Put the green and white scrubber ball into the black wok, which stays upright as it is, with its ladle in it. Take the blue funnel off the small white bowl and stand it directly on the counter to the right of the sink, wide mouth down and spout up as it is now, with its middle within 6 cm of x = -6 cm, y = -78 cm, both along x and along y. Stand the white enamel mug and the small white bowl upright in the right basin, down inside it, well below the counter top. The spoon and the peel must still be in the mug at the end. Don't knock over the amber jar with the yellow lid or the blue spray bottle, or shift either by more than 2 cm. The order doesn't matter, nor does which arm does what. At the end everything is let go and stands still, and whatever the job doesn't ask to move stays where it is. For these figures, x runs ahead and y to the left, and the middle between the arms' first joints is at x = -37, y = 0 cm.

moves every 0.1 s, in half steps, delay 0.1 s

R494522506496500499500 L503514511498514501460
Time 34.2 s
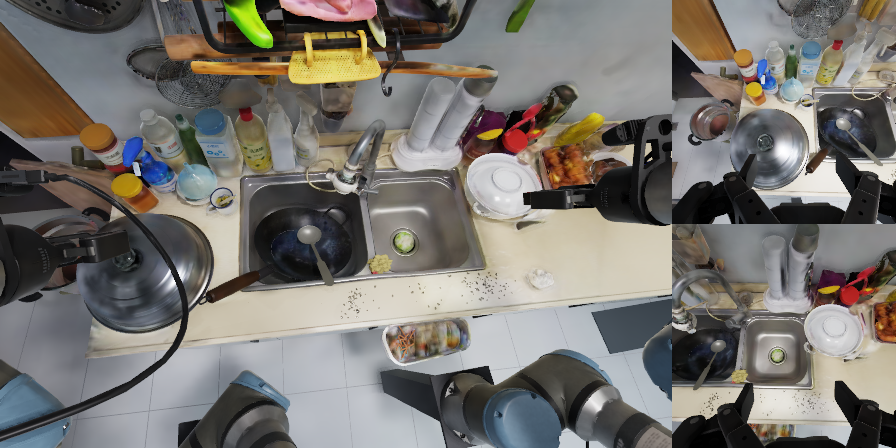C566 R603614320493589545599499517087 L424609292492587549599501515087

R488544514491500499500 L505526524497526503460
R475584527485500498500 L511550543495550504460
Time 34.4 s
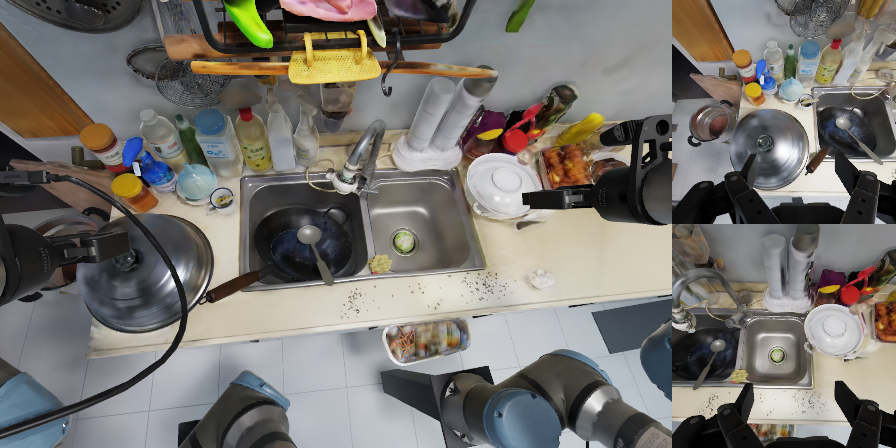C566 R603615321493589544599499517087 L424610293493587549599502510078

R469606535480500498500 L512564555495562506460
R462632541474500496500 L515578564494576506466
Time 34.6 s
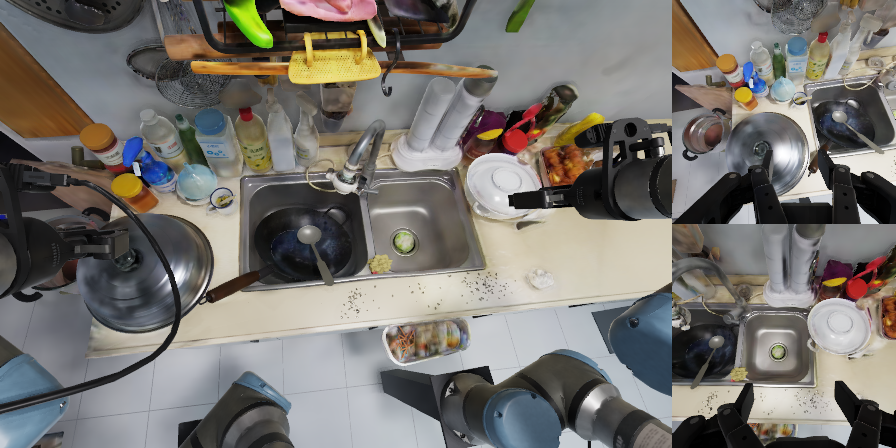C566 R601623323494592540599499517087 L425615296500588548600503494049

R459638544472500496500 L517582568494578506475
R458644546472502496500 L517584570492582507491
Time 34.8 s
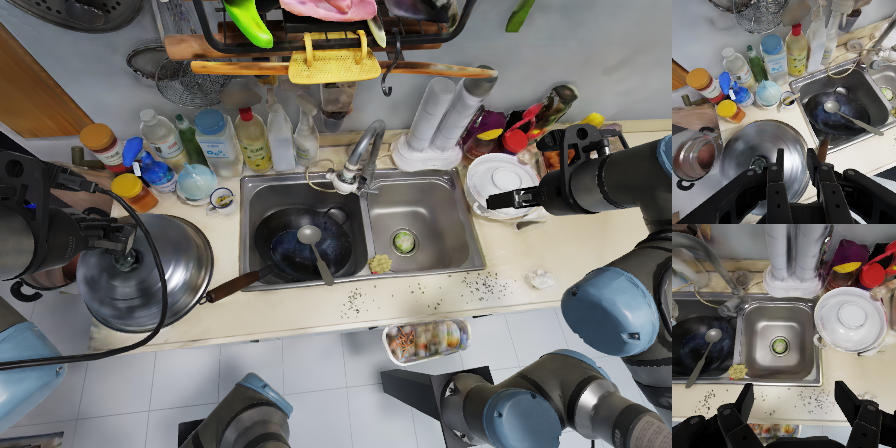C566 R597635327495595532599499517087 L427622302509589545595505470024

R458644546472502496500 L515582571492582507500
R461646545474502496500 L515580571492582509500
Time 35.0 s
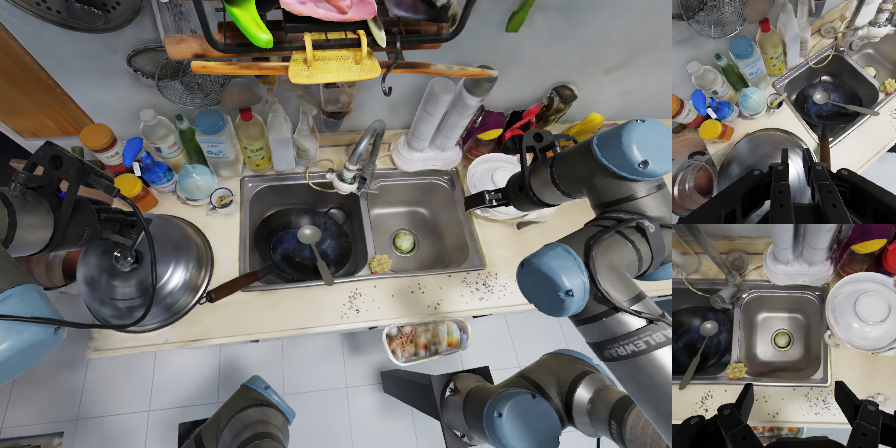C566 R593648331496597523599500516087 L428630309519590539584506447019

R463646543474500496500 L513582569494582506500
R470648538478500496500 L515582569494582506500
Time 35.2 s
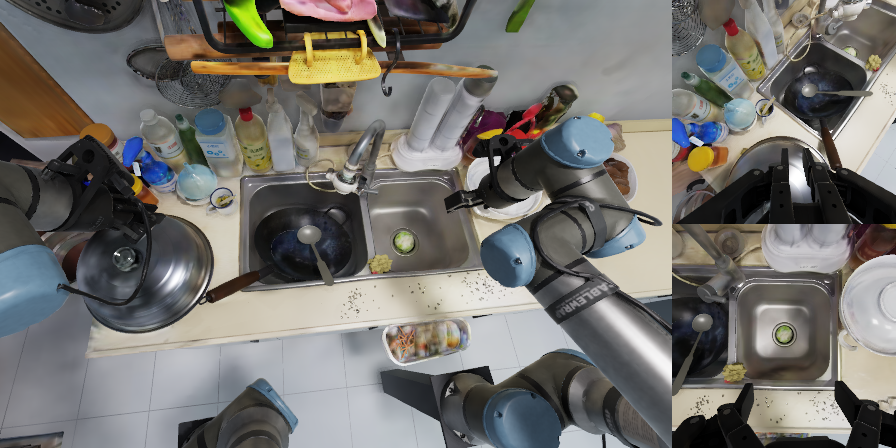C566 R589662335498599515599500516087 L430637315526592531567506426019

R474650537478500496500 L515582569492582507500
R481652535483500499500 L515582569492582509500
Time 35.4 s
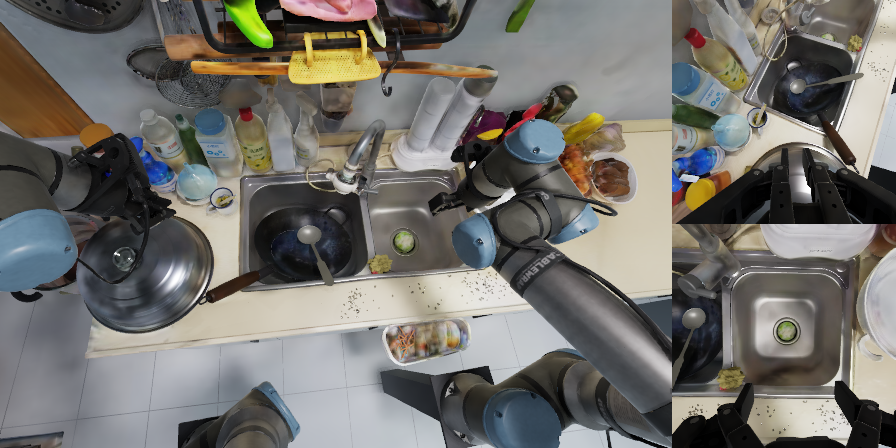C566 R587675339499600508599500516087 L431645321531593521546505411019

R485652534485500498500 L513584569492582509500
R490652530489500499500 L510598574494574506500
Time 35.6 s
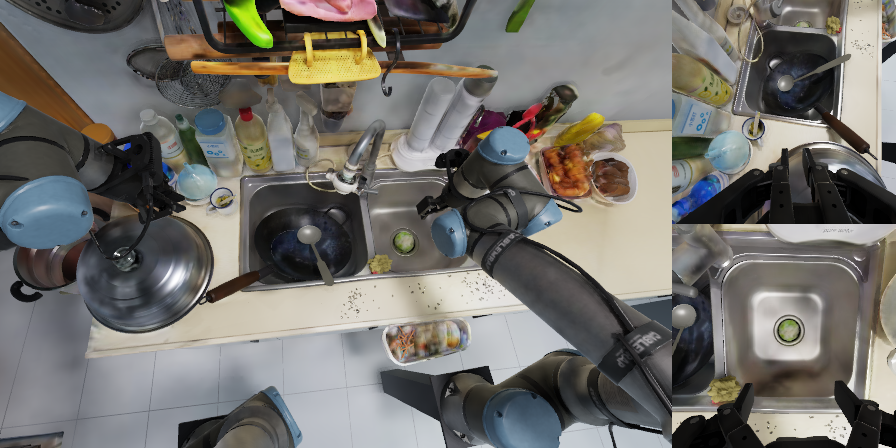C566 R585689342500600502599500516087 L432652328532594510521504402019

R494654527491500497500 L508612581494568506500
R503656522493500498500 L500618577497546503500
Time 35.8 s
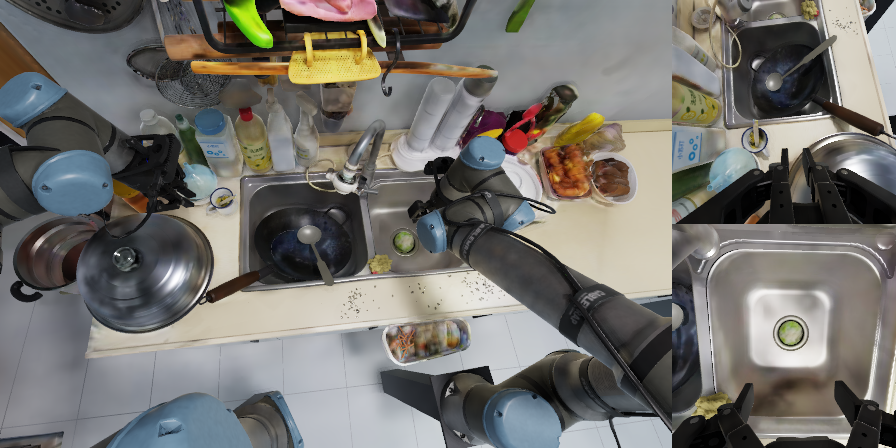C566 R584703345500600499599500516087 L433662334532595501497502400019

R506656521 L497614572497530503500
R511638515 L495592554498510501500
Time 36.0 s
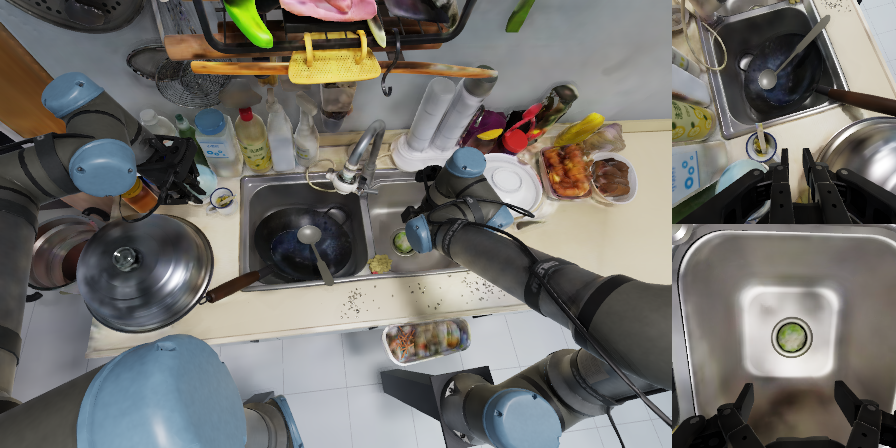C566 R584717347501600497599500516087 L433672341530595495483500402019

R508622514 L496574543
R509594510 L496550528
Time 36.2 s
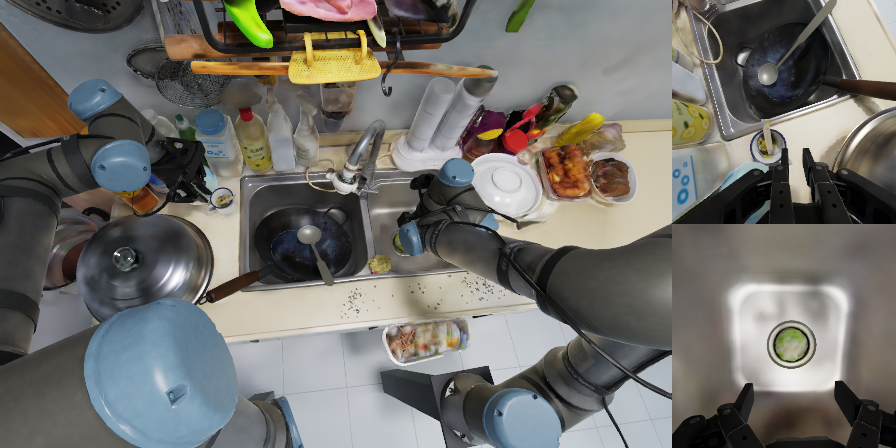C566 R584729349501600497599500516087 L433681346530595493480499402019

R507576508 L497540524
R504552507 L498520515
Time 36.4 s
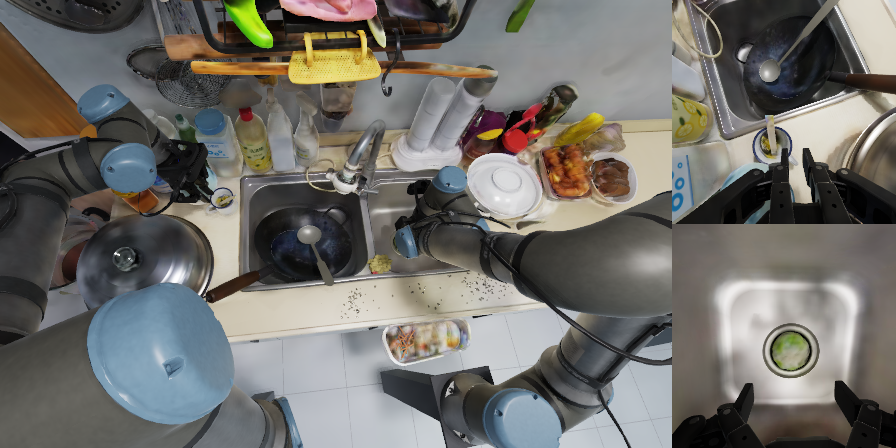C566 R585738350501600497599500516087 L432685349530595493480499402019

R504542505 L500510506
R503524503
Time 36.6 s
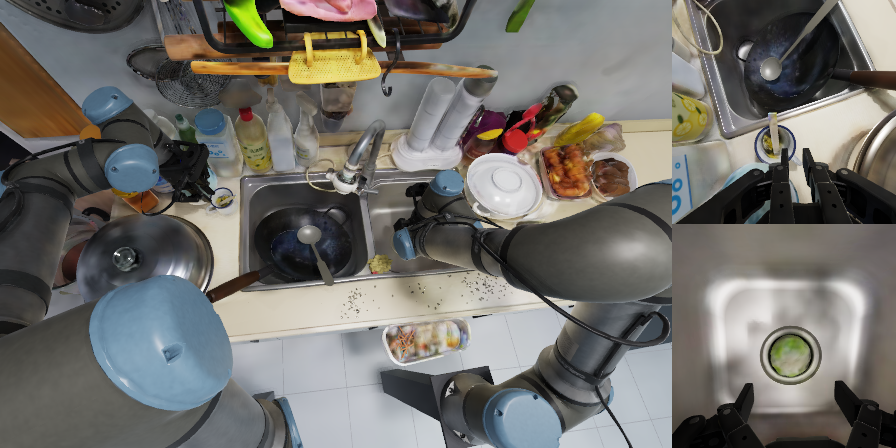C566 R585743350501600497599500516087 L432687350530595493480499402019

R502510501
hold
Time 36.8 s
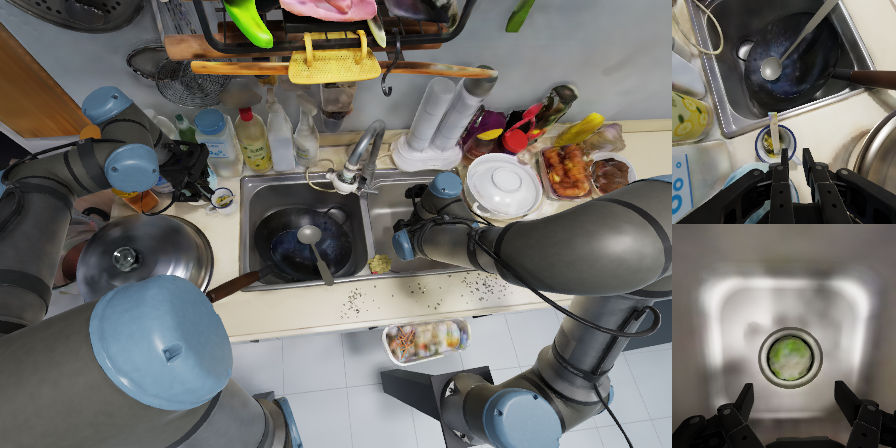C566 R586745351501600497599500516087 L432687350530595493480500402019

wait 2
R502524499 L504520499
R502548499 L506538498501500502500
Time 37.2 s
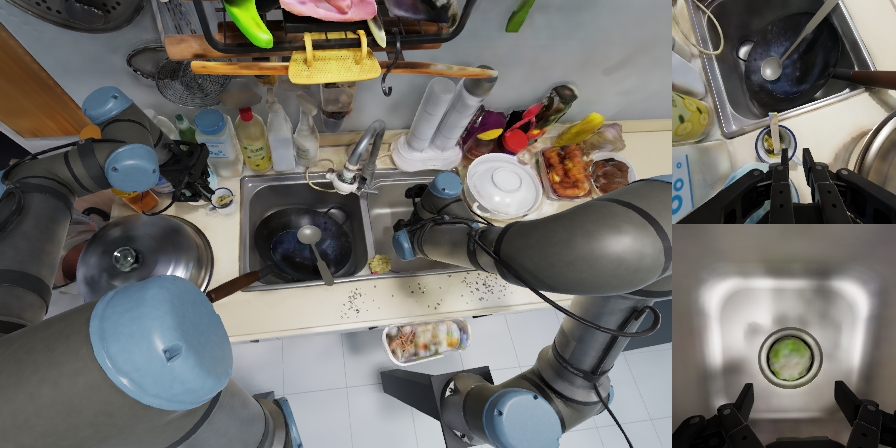C566 R586745351501600497599500516087 L432687350530595493480500402019

R502574499 L509556495
R502580499 L509558495501500504500
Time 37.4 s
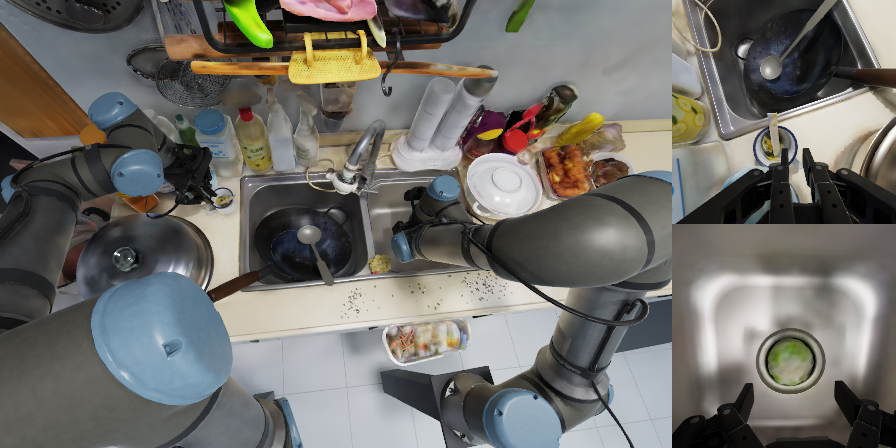C566 R586750351501600497599500516087 L433691350530595494480500402019

R502572499 L509552495
R500560500 L507544496501500504500
